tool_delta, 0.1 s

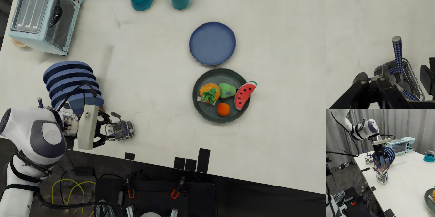R -311 730 12, 45 89 -5, -14 1 -99, 46. Camera 926, -15 98 12, 99 15 0

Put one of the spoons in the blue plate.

R507502529506506478500
